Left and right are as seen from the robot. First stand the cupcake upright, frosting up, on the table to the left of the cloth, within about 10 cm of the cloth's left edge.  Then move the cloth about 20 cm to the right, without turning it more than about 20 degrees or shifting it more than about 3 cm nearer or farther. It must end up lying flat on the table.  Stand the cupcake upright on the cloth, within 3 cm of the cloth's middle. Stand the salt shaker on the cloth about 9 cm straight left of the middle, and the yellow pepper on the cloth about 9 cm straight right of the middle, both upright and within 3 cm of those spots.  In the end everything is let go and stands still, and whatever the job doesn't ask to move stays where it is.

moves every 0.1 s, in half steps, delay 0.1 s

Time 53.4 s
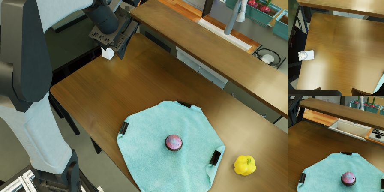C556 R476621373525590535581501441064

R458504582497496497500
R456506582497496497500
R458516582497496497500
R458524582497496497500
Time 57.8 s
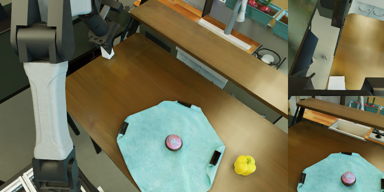C556 R465649401523590536586498450029

R503474497
R503448497
R512422486
R521400485510500497490
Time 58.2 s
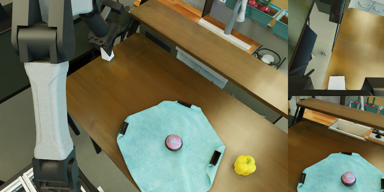C556 R465649397521593531587497450029

R534396473516502497490
R541398458518502497490
R540414448516502497490
R539438444514502498490
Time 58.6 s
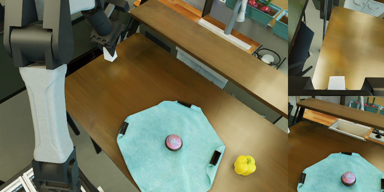C556 R470641390522593530586497449029

R538456438512502498490
R536460439510502499490
R538458440512500498490
R541456442514500498490
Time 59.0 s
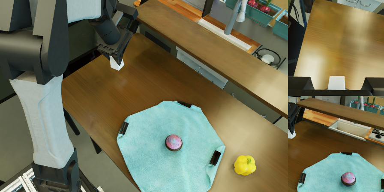C556 R477640377522593530585497447029

R539458442513500496490
R539460442511500496490
R539462442511500496490
R537466445511500496490
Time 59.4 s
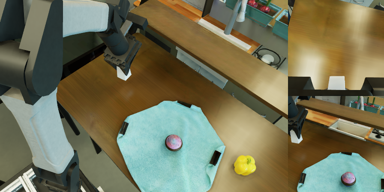C556 R484639365522593530584498445029

R539466442511500496490
R540466440511498495490
R539468442511498495490
R539468444511498495490
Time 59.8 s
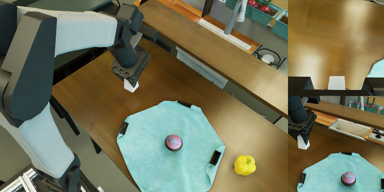C556 R490639353522593530582498443029

R541470442511498495490
R539472442511498495490
R539474444510496493490
R539476444510496493490
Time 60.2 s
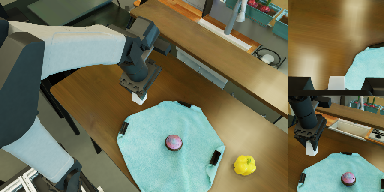C556 R497638341523593530581499441029

R539484444510496493490
R539490444508496493490
R525488467508494493490
R521496479508494493490
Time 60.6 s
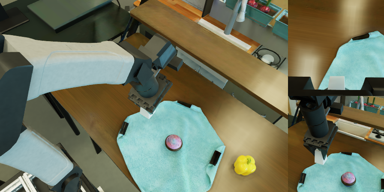C556 R503640329523593530580500439029

R519502486510494491490
R518506482508496493490
R512500486505496494490
R510498497506496494490
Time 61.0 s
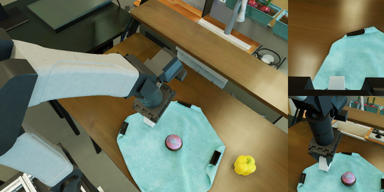C556 R505644325522592532580501441029

R510502505506498492490
R506506505505500494490
R503506503
R502508501
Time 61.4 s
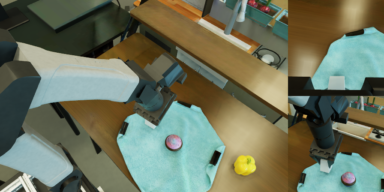C556 R506646325524591534581500442029

R502510501
R502512501
R504506501
hold
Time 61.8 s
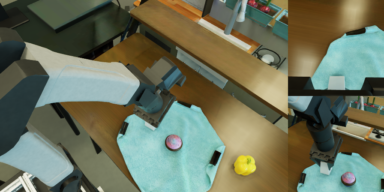C556 R506648325524591534581500442029

R505494503
R506494505
R504494505
R503494503501500498527
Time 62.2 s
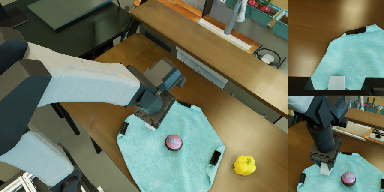C556 R506649325524591534581500442029

R503494503501500498527
R503494503501500498526
R501494504501500498505
R501494502
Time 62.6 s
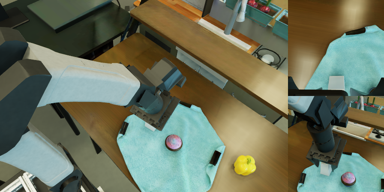C556 R506649325524591534581500442056

R501494502
R501496502
R501494502
R501496502
hold
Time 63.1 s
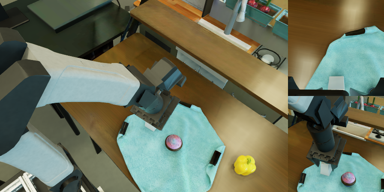C556 R506648325525591534581500442055

hold
hold
R498472492500500500515
R495446489500500500515
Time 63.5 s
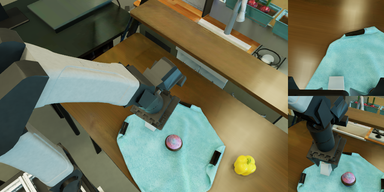C556 R506648325525591534581500442060

R500402485500502500505
R516370491505504494500
R548368492509516489500
R564388484509524487500
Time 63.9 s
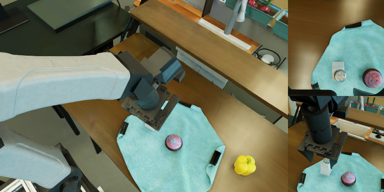C556 R503635320522593531580501440070

R571426474504530493500
R574448467501534498500
R582468467502536499500
R586484465501538502500
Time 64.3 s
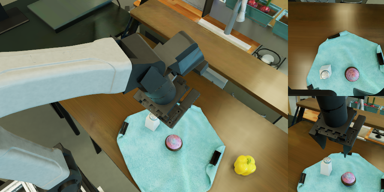C556 R513622316531590530570500429070

R585494463499538502500
R588494465499538502500
R589494464500538500500
R591494464500540500500
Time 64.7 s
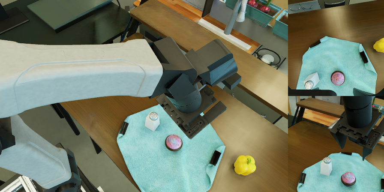C556 R525622310535591524555501417070

R591494464500540500500
R595494462499540498500
R593496461499540498500
R592498459498542501500
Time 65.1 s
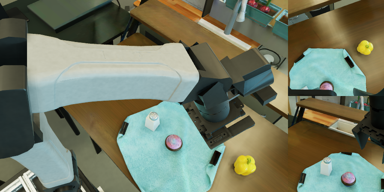C556 R538621304539590517538501408070

R592502459498542501500
R590506458499542502500
R585518457499542502500
R583526458501542502500
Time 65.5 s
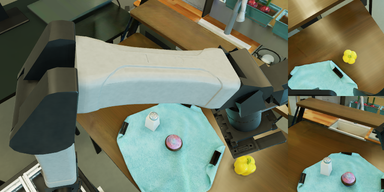C556 R552621299542590508519500402070

R556524470499530502500
R549532477499526502500
R547536483500524500500
R551540482500524500500
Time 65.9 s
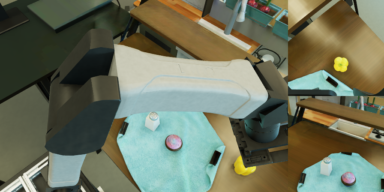C556 R559625295542591502505500400070

R536532483501520502500
R531530484500514500500
R528526489499510498500
R524530490500508500500
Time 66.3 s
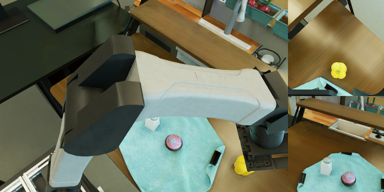C556 R563629294543590499498500400070

R517538488499508504500
R514542490497506505500
R513542488497506505500
R509544489498506507500
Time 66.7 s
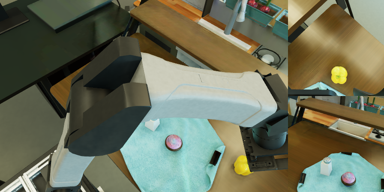C556 R566630294545589499497501400070

R505546488498506507500
R503544489499506509500
R498540488499506509500
R498538488499506509500
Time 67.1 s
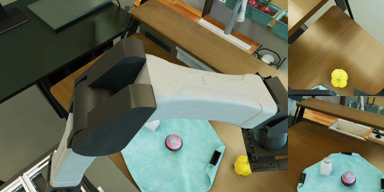C556 R567632294546589499496501400070

R498536488499504509500
R498536488499504509500
R498536488499504509500
R499530490498504507500
R498516494
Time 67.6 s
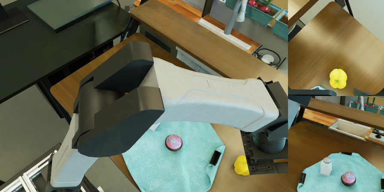C556 R567635293543590498495500400070

hold
hold
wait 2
R504518499500504500500
R508536498500508500500
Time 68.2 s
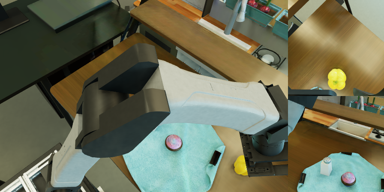C556 R567636292542590497494500400070

R507558496501512502500
R505574494500514506500
R502568493500510506500
R503554495499506504500
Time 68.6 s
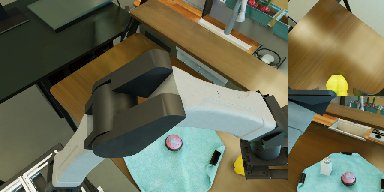C556 R569645292543590495489500401070

R501528496
R501510498
R502502499500502500460
R502502499500502500460
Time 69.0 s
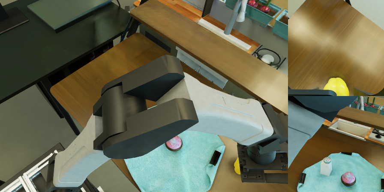C556 R569650292541591494487499401062

R502502499500500500460
R502502499500500500462
R502502499500500500463
R502502499500500500463
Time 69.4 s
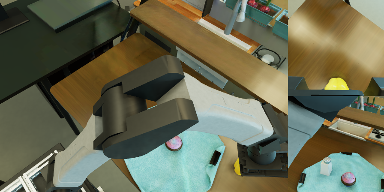C556 R569650292541591494487499401038

R502502499500500500463
R500472500
R498442501
R480420502501498498490
R474398504501494491490
R456396507502492487490
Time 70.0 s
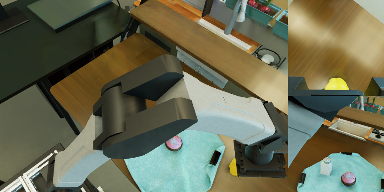C556 R565648291536593493487498401038

R436408509502488487490
R420438512503484489490
R415464516502482493490
R415480518502482493490
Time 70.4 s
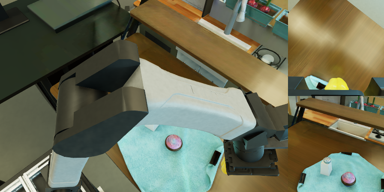C556 R554640290539592493488498401038

R421484522504482493490
R448478522504484493490
R460486521504484493490
R469496520505486490490
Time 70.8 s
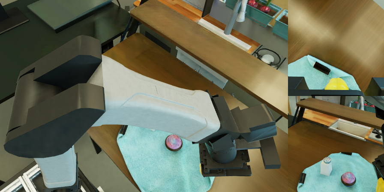C556 R542642290538592495493497400038

R462502520504486493490
R470496520505486494490
R487492521504488493490
R498490520505490490490
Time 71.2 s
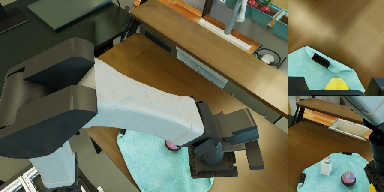C556 R537646290538592496495497400038

R500492519503490491490
R497494518504490493490
R497494518505492494490
R496496516503492495490
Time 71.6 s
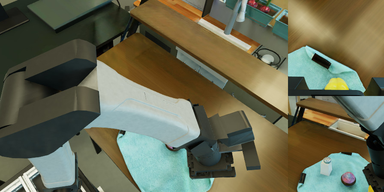C556 R537648290540591496496498400038

R496500516503492497490
R495500516503492497490
R495498516504492499490
R492498515502492499490
